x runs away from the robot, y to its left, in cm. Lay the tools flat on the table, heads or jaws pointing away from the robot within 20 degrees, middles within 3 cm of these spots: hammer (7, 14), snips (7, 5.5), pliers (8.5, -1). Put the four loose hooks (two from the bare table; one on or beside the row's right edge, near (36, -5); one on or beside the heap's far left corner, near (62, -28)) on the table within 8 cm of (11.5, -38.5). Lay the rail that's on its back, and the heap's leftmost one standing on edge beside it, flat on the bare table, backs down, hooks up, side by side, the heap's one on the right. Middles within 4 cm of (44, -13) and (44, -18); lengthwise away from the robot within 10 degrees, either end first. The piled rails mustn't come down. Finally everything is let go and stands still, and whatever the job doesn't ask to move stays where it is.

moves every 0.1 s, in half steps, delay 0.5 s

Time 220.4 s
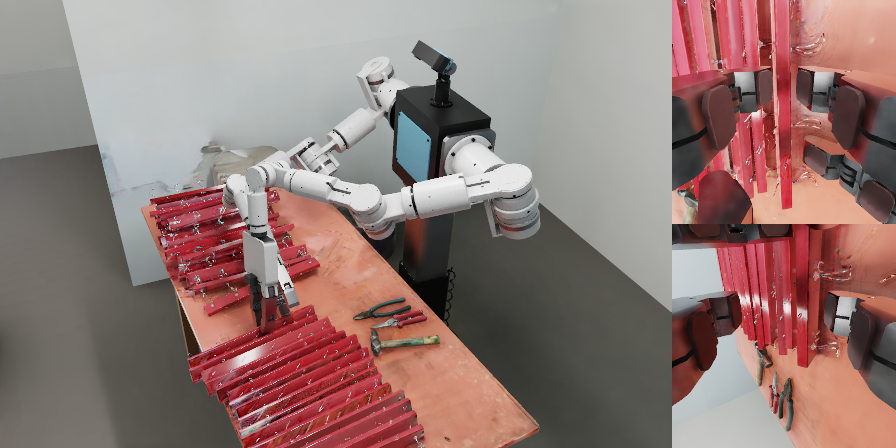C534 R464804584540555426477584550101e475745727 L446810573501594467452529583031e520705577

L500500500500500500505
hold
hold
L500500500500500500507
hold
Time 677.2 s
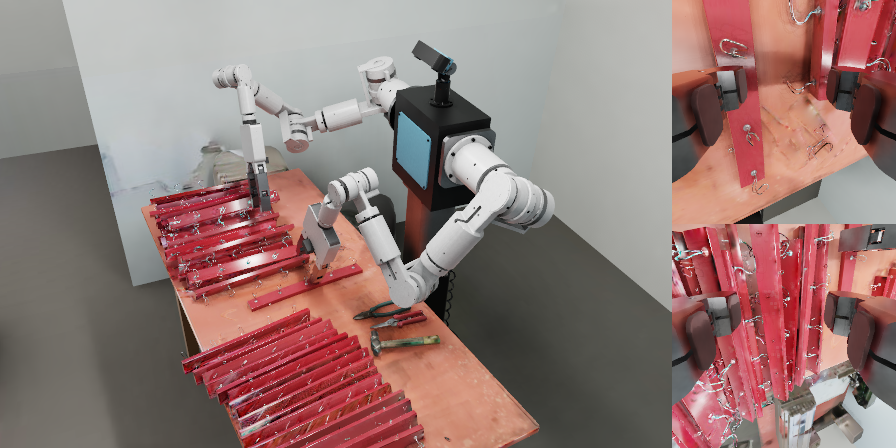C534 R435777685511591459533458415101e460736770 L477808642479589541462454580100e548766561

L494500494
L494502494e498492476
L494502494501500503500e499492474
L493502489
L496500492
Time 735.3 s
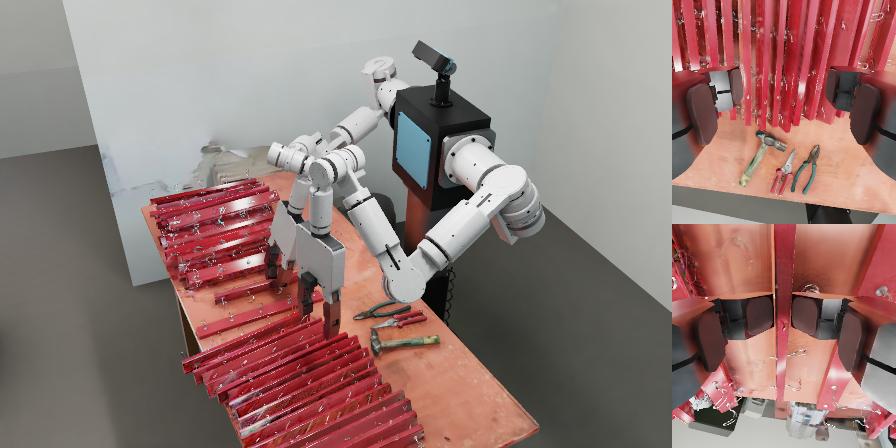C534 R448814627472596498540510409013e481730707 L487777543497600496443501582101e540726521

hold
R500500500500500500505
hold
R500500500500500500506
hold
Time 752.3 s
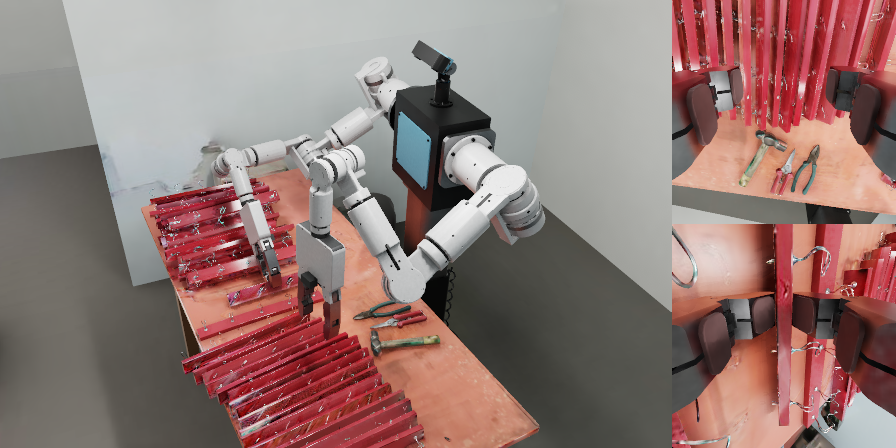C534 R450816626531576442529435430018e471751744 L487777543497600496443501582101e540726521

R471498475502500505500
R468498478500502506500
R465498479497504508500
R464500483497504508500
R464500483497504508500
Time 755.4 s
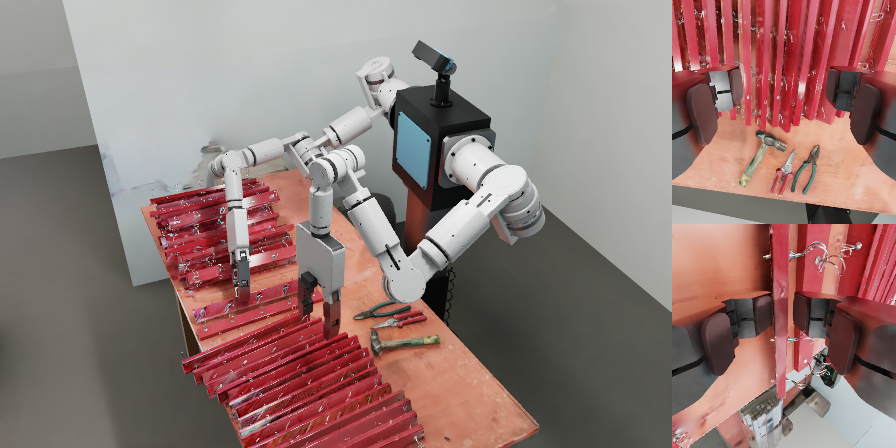C534 R426814608510575435529435430030e469745739 L487777543497600496443501582101e540726521

R500468513507500505506
R505454510508500507507
R507446509510502508505
R519434519514500509521
R528426529516500510521
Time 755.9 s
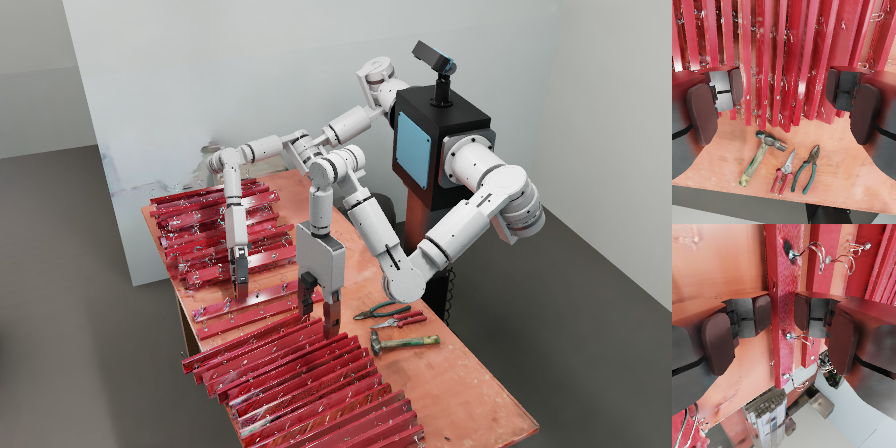C534 R424813612508578438530438427035e468743740 L487777543497600496443501582101e540726521

R532422530516500510526
R533422533516500510519
R535418527514498509527
R541416521512498507520
R536448500504500499508
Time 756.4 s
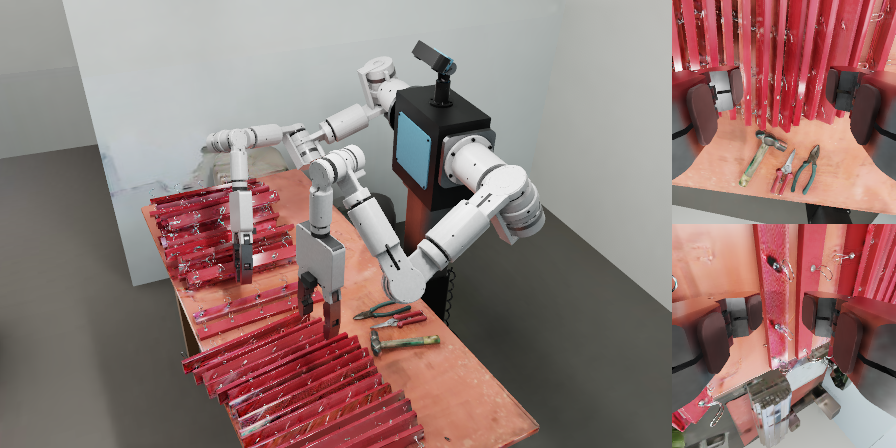C534 R428800616503584446533448421058e465737738 L487777543497600496443501582101e540726521

R524480485
R505496491e500500500
Re491498514
Re488496517
Re488496517
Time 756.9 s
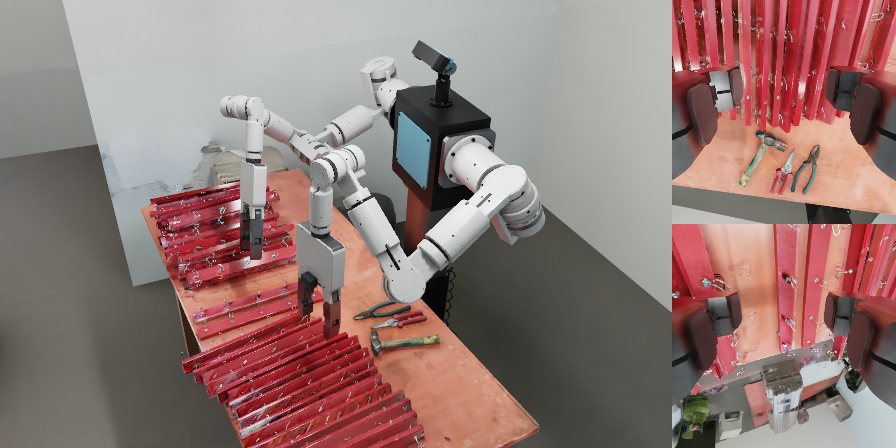C534 R434781626495591459536463414101e472736721 L487777543497600496443501582101e540726521

Re488496515
Re488496515
Re488496517
Re488496517
Re488496517
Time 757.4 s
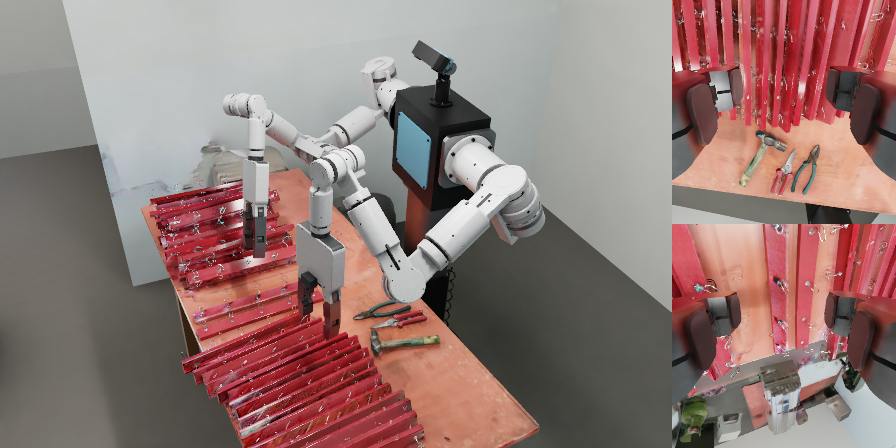C534 R435780626496591458535462414101e476737715 L487777543497600496443501582101e540726521

Re488496517
Re488496517
Re488496517
Re488496517
Re488496517
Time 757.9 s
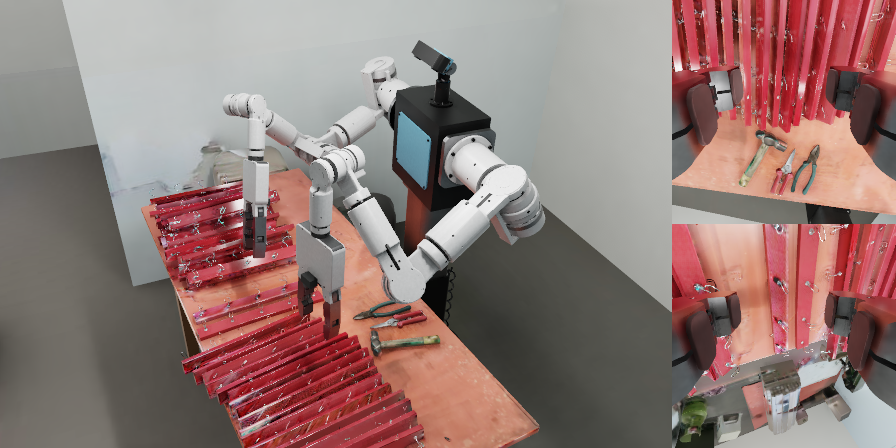C534 R435780626496591458535462414101e476737715 L487777543497600496443501582101e540726521

Re488496517
Re488496517
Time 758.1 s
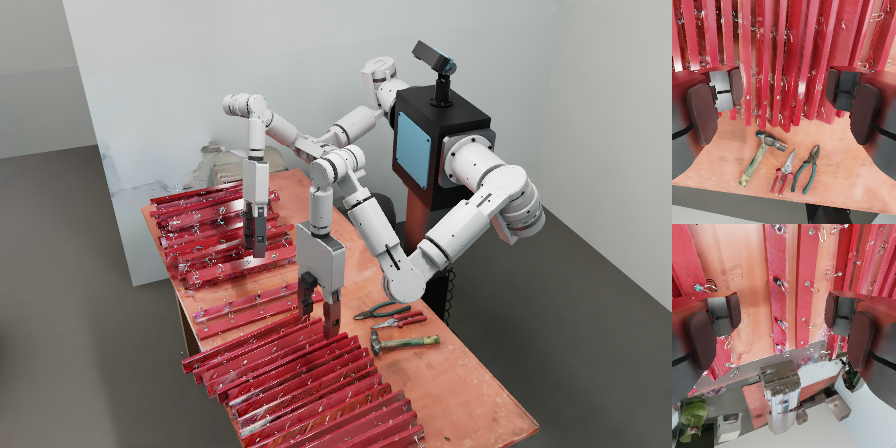C534 R435780626496591458535462414101e476737715 L487777543497600496443501582101e540726521

done
